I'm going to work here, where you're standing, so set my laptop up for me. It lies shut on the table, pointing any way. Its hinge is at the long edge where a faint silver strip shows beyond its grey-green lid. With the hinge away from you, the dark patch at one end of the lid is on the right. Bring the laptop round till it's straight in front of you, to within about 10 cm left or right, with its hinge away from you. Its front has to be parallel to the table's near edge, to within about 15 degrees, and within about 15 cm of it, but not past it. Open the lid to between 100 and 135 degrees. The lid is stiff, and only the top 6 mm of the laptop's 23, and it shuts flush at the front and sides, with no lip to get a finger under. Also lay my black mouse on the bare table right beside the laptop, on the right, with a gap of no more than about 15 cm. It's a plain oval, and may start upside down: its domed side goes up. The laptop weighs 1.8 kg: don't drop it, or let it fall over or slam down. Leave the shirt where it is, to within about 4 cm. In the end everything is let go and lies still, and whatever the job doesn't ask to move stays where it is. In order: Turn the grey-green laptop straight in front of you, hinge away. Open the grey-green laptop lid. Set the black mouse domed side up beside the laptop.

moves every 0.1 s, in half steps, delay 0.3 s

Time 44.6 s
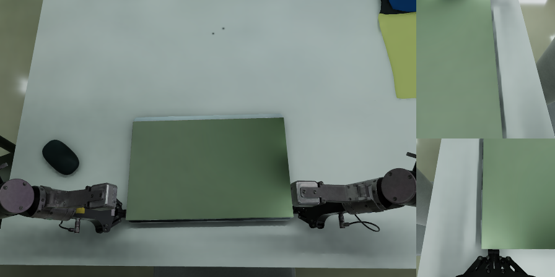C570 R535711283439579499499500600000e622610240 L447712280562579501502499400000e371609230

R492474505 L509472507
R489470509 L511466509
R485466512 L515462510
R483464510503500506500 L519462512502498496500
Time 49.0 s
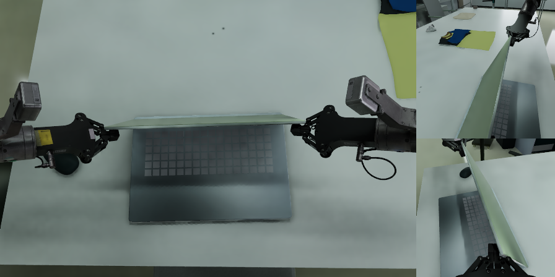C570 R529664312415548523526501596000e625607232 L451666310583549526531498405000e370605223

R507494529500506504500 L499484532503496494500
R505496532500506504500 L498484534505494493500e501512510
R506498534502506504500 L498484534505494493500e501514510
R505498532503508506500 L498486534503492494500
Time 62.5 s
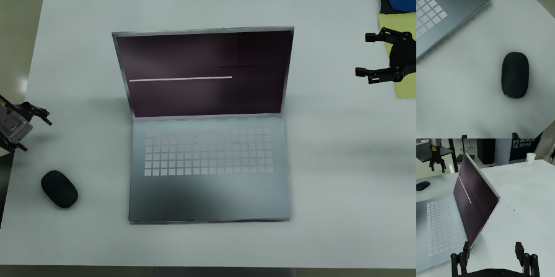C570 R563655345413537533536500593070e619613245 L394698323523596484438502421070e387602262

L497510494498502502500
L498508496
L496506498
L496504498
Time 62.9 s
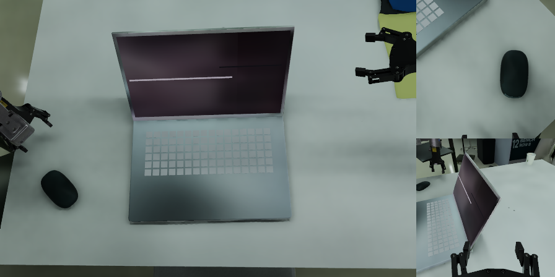C570 R563655345413537533536500593070e619613245 L394700322521596484437501422070e387602263

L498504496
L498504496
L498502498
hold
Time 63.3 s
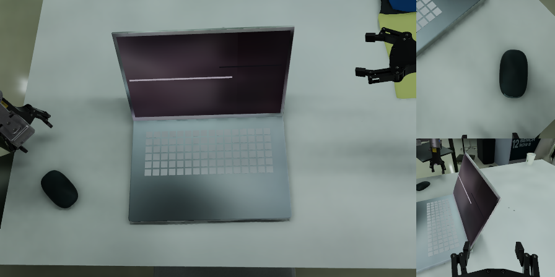C570 R563655345413537533536500593070e619613245 L394701322521596483437500422070e387602263

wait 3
L503500488498502498500
L508500477
L511498471495504494500
L513494472495504492500
L511496473497502494500
L511496473497502494500
L506496483
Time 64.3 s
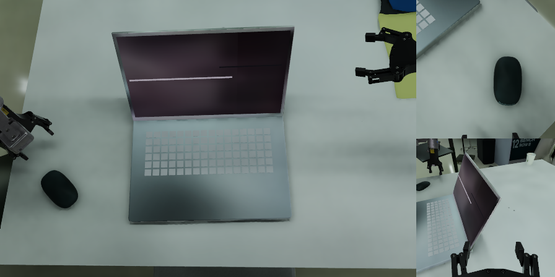C570 R563655345413537533536500593070e619613245 L395701317522595480435499424070e385602261

L508496483497502494500
L510496477495502494500
L511496473495504494500
L511496473495504494500
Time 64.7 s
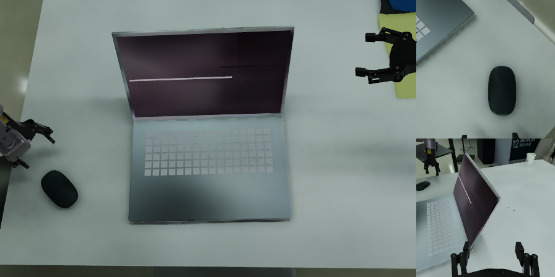C570 R563655345413537533536500593070e619613245 L397701313525594478435500424070e383601258

L511496473495502492500
L511496473497502492500
L508496483
L508500483498502496500
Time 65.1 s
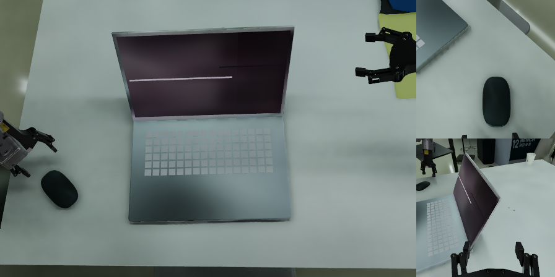C570 R563655345413537533536500593070e619613245 L398700307528592474433499426070e382601256

L512502479498502496500
L513506472495502494500
L511506473495502494500
L508504479
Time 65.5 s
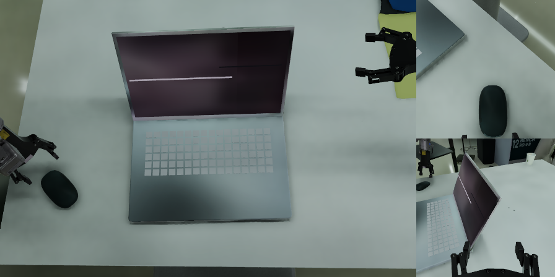C570 R563655345413537533536500593070e619613245 L400700303531591471432500426070e380601254

L508514485
L509522489
L511526487
L509522491
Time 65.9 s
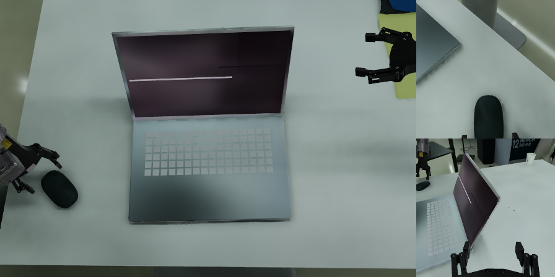C570 R563655345413537533536500593070e619613245 L402702299533589469432500427070e379602252

L509522491
L509524491
L509522491e500518500
L511522491e500520500
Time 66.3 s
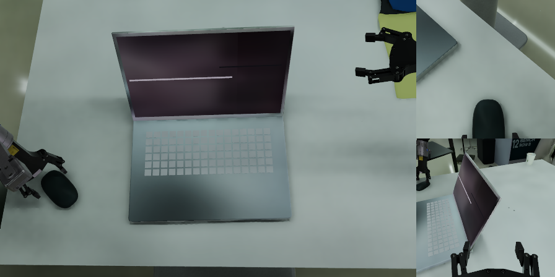C570 R563655345413537533536500593070e619613245 L403706297533589469432500427070e379603252

L511524493
L510516495
L504506498500502498494
L502500502500502498494
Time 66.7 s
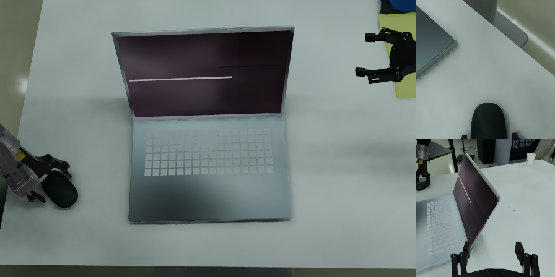C570 R563655345413537533536500593070e619613245 L405711295533589469432500427070e380606252

L502500502500500500488
L502498502500500500488
L502498502500500500488
L502498502500500498488
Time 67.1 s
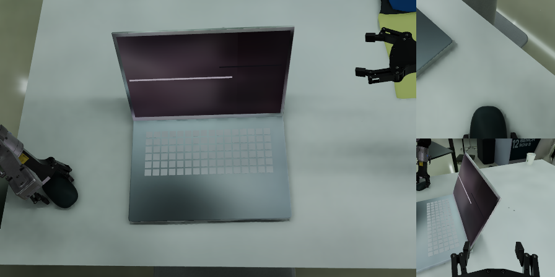C570 R563655345413537533536500593070e619613245 L405713295533589468431500427064e380606253

L502498502502500498494
L500500502500500500494
L500500500500500500494
L500500500500500500504
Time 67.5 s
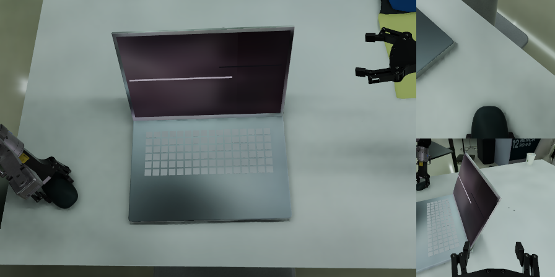C570 R563655345413537533536500593070e619613245 L405713295533589468431500427057e380606253

L502488500
L506476501
L509470505
L509470505
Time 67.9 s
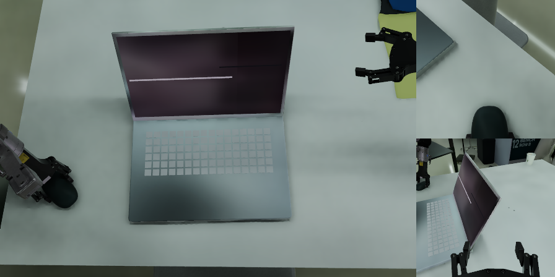C570 R563655345413537533536500593070e619613245 L405712295533589468431500428057e380606253

L504478504
L506476503
L506472503
L509468505
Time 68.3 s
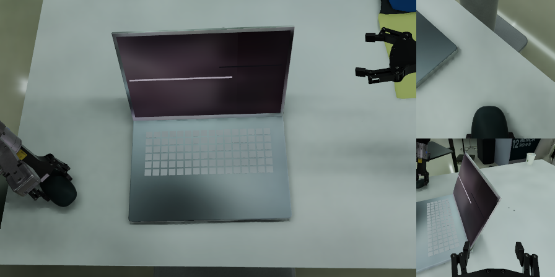C570 R563655345413537533536500593070e619613245 L407708295533589468431499427057e379605251

L509468505
L506478503
L504490504
L502496502
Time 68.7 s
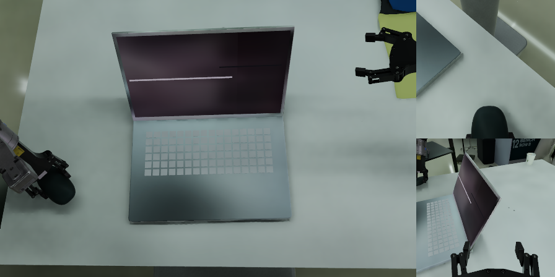C570 R563655345413537533536500593070e619613245 L408702295533589468431499427057e378603250

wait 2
L512496503500498500500
L525496503500494500500
L530496503500494500500
L532496503502494498500
